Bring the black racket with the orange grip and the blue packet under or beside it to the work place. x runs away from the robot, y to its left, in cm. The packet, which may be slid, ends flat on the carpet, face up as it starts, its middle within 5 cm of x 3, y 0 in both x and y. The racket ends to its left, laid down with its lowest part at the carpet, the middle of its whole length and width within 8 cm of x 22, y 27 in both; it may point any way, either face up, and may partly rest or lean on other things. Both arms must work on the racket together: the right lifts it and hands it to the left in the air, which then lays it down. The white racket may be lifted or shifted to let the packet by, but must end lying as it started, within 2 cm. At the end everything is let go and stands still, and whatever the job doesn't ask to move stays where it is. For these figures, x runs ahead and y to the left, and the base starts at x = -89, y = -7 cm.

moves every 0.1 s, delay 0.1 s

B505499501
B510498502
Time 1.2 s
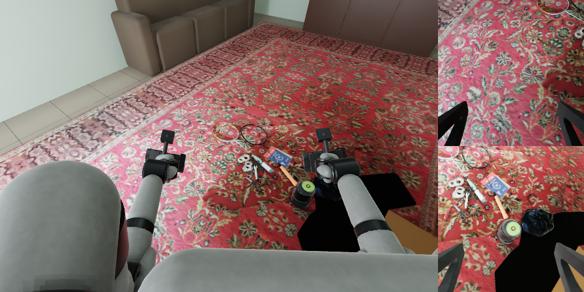C546 R589655383517565574597478497089e574603267 L447658387490566575598520496089e455604270

B515497502
B518496502
B519495502
B519495503
B518495503
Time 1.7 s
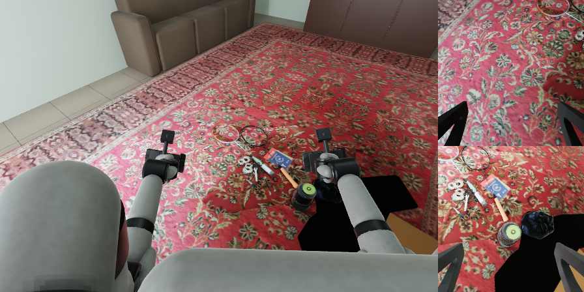C546 R589655383517565574597478497089e574603267 L447658387490566575598520496089e454604269

B518495503
B518495503
B519495502
B519495503
B519495503
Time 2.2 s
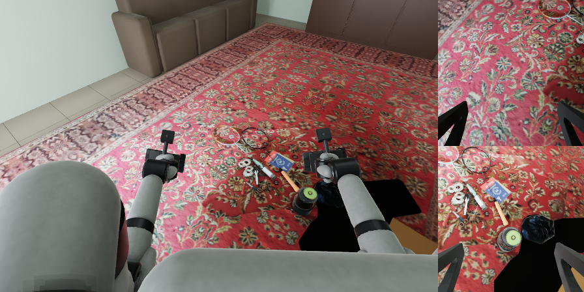C546 R589655383517565574597478497089e574603267 L447658387490566575598520496089e454604269

B519495503
B518495503
B518495502
B518495502
B519495503
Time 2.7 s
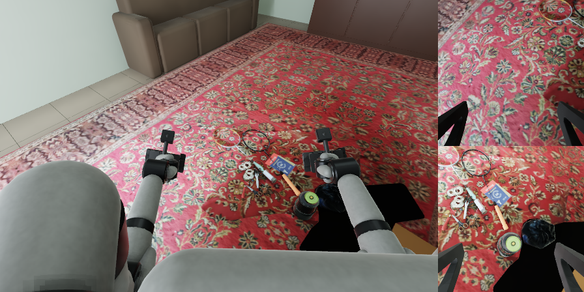C546 R589655383517565574597478497089e574603267 L447658387490566575598520496089e454604269

B519495503
B519495503
B519495503
B519495503
B519495502
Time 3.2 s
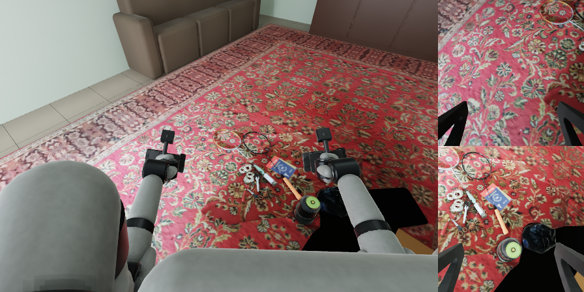C546 R589655383517565574597478497089e574603267 L447658387490566575598520496089e455604269

B519495502
B518495503
B518495503
B518495503
B518495503
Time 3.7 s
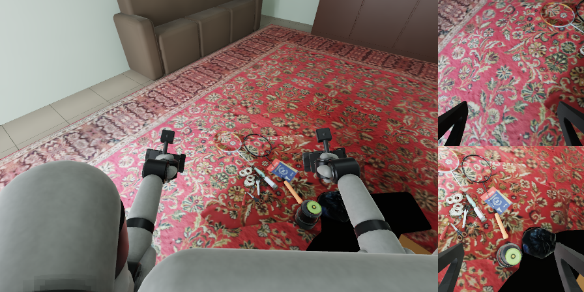C546 R589655383517565574597478497089e574603267 L447658387490566575598520496089e455604269

B519495503
B519494502
B519494502
B519495503
B519495503
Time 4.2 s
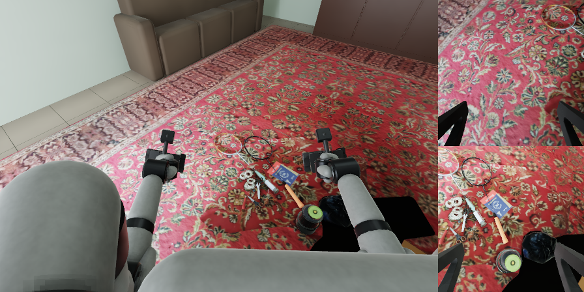C546 R589655383517565574597478497089e574603267 L447658387490566575598520496089e454604269

B519495503
B518495503
B518495502
B518495502
B519495503
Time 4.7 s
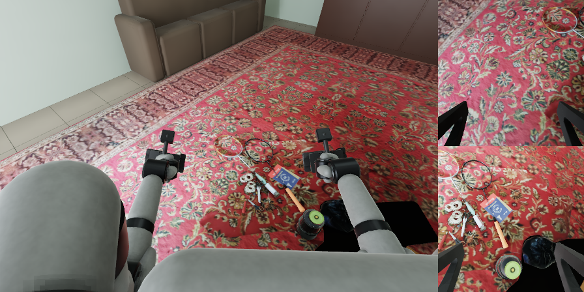C546 R589655383517565574597478497089e574603267 L447658387490566575598520496089e454604269

B519495503
B519495503
B519495503
B518495503
B518495502
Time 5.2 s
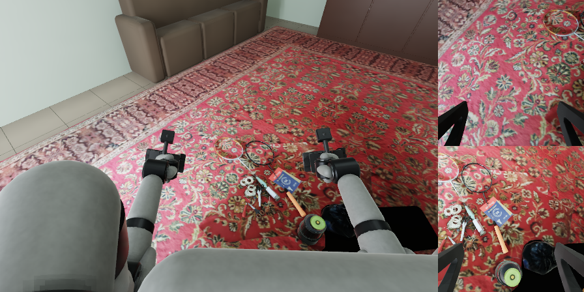C546 R589655383517565574597478497089e574603267 L447658387490566575598520496089e455604269

B518495502
B519495503
B519495503
B519494503
B519494503
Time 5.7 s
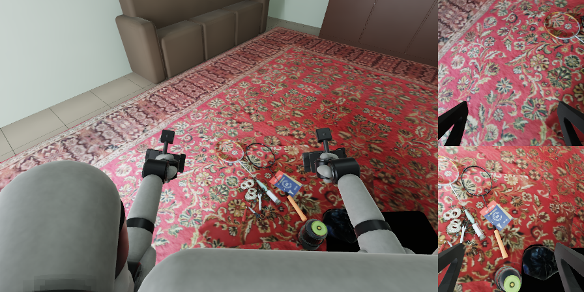C546 R589655383517565574597478497089e574603267 L447658387490566575598520496089e455604269

B519494502
B519495502
B518495503
B518495503
B518495503
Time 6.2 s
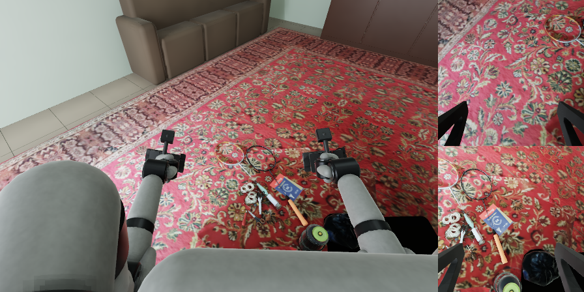C546 R589655383517565574597478497089e574603267 L447658387490566575598520496089e455604269

B518495503
B519495503
B519495503
B519495503
B519495502
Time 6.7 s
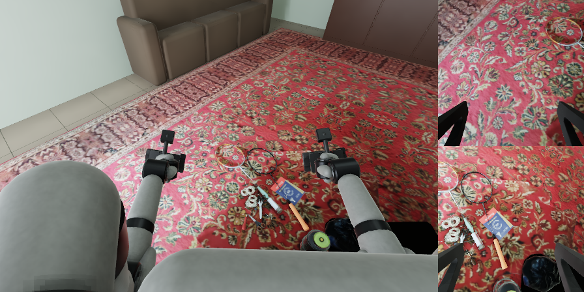C546 R589655383517565574597478497089e574603267 L447658387490566575598520496089e455604269

B519495502
B518495503
B518495503
B518495503
B518495503
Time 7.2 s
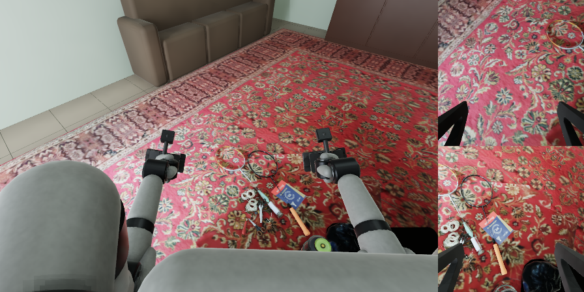C546 R589655383517565574597478497089e574603267 L447658387490566575598520496089e455604269

B519495502
B519495502
B519495502
B519495503
B519495503
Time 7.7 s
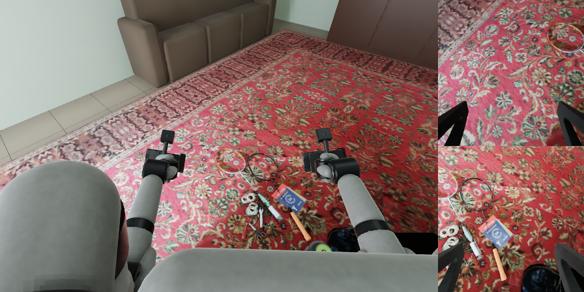C546 R589655383517565574597478497089e574603267 L447658387490566575598520496089e455604269

B518494503
B518494503
B518494503
B519495503
B519495502
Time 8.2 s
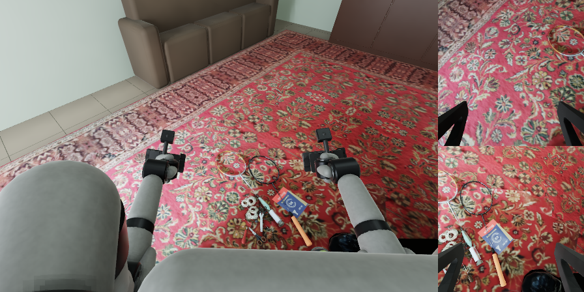C546 R589655383517565574597478497089e574603267 L447658387490566575598520496089e454604269

B519495503
B519495503
B518495503
B518495502
B518495502
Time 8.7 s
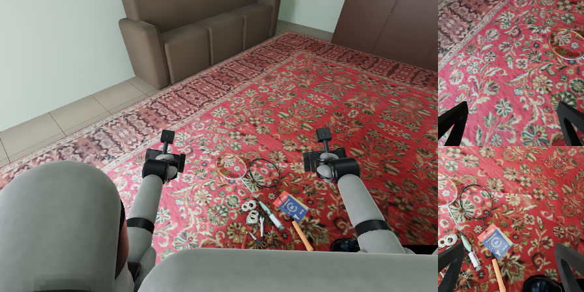C546 R589655383517565574597478497089e574603267 L447658387490566575598520496089e454604269

B518495503
B519495503
B519495503
B519495503
B519495503
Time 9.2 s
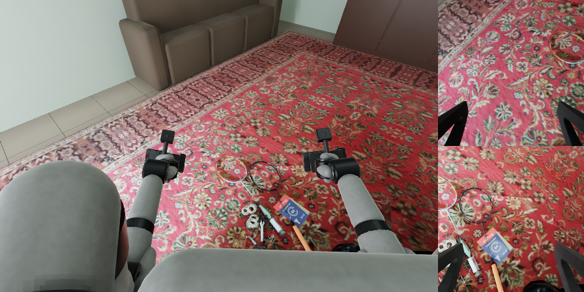C546 R589655383517565574597478497089e574603267 L447658387490566575598520496089e455604269

B518495502
B518495502
B518495503
B519495503
B519495503
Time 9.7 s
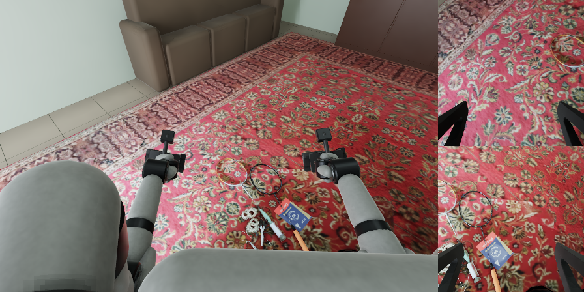C546 R589655383517565574597478497089e574603267 L447658387490566575598520496089e455604269

B519494503
B519494502
B518494502
B518495503
B518495503
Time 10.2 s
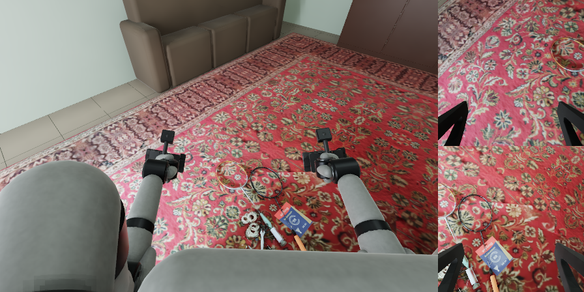C546 R589655383517565574597478497089e574603267 L447658387490566575598520496089e454604269

B518495503
B519495503
B519495502
B519495502
B519495503
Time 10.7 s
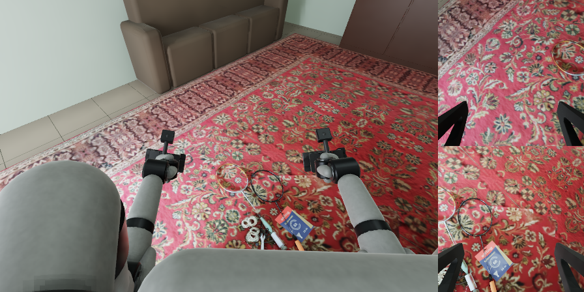C546 R589655383517565574597478497089e574603267 L447658387490566575598520496089e454604269

B518495503
B518495503
B518495503
B518495503
B519495502
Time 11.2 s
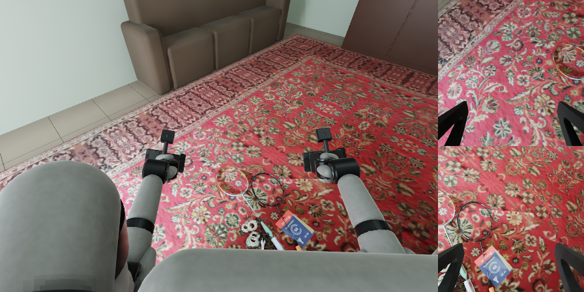C546 R589655383517565574597478497089e574603267 L447658387490566575598520496089e455604269

B519495502
B519495503
B519494503
B518494503
B513495502
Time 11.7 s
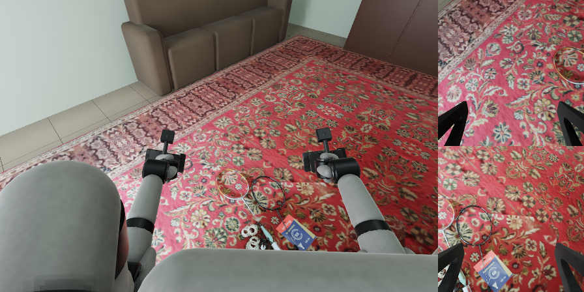C546 R589655383517565574597478497089e573603266 L447658387490566575598520496089e454604269

B509497501
hold
hold
hold
hold
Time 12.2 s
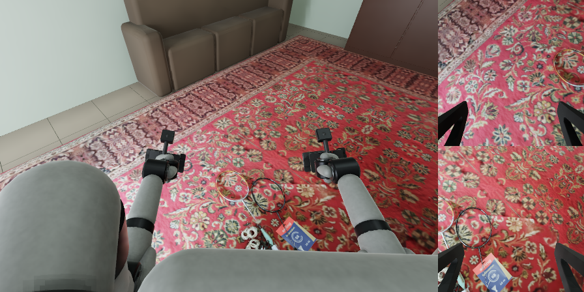C546 R589655383517565574597478497089e574603266 L447658387490566575598520496089e455604269

hold
R501509495499499500500 L504506498
R502519491498498501500 L507512495499502499500
R503530486496498502500 L512519492499503498500
R505540479494498502500 L515524489498503498500
R504537480495498501500 L515523489498503498500
R505534482495497501492 L517522491499503498492
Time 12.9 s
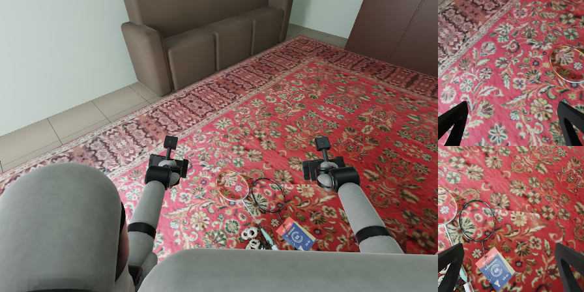C546 R589666378513569572598480501089e574603265 L450665384493567574598518493089e455605268

R505534483495497501492 L518523491499503498492
R505535482495497501500 L519526489498504497500
R505536481495497501500 L518526489498504497500
R505536481495497502500 L517525490499503498500
R505535482495497502500 L518524490499503498500
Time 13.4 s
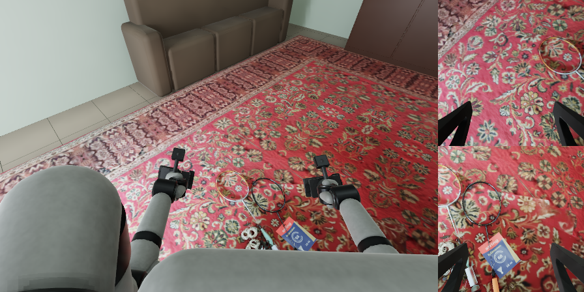C546 R590681371508574567598483507081e574603265 L456675380498568573598515488081e457606266

R505533484496498501493 L520525489499504497492
R505531486497498501493 L519525489499504497492
R501532485496497502500 L518524489498504498500
R501533484495497502500 L519524490498504498500
R502531486496497502500 L519523491499504497500
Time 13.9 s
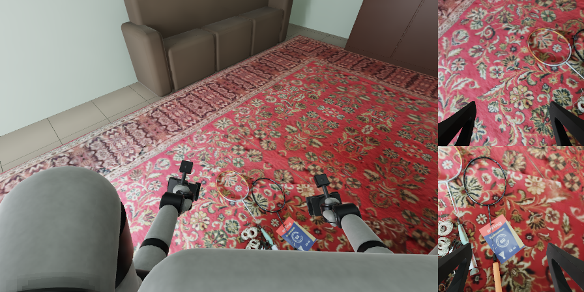C546 R594700360503579561598486513073e574603269 L464688373505570571598512482073e460608266

R499529488497497503500 L519522491499503497500
R500533487497497502493 L518523492500503498493
R504540482495497501493 L517529489499504498493
R506541480495497501500 L516532486498504498500
R506541480495497501500 L515532487498503498500
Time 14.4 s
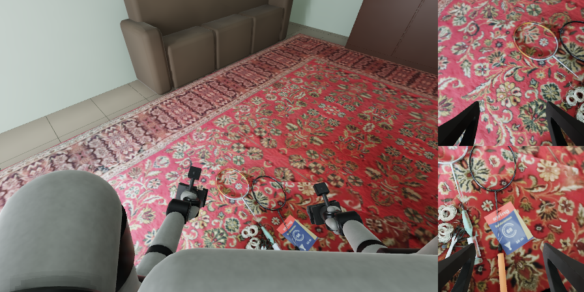C546 R593706355497583556598491519066e574600272 L473689369512570570597508476066e462608264

R506540480495497502500 L516530488498503498500
R505541479495497502500 L516529489498503498500
R506542478495498501493 L515530489498504498492
R506542478495498501493 L515531488498504498492
R505541479495497502496 L515530488498503497500
